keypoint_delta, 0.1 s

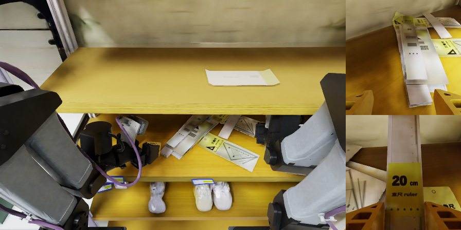R 319 468 476, 35 43 83, 94 -17 -30, 34. L -72 461 415, 66 30 69, 74 -9 -66, 55. Camera 526, -1 65 76, 100 1 0

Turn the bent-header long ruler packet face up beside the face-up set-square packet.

R506503504489505497466515511 L529497511498511499488511502
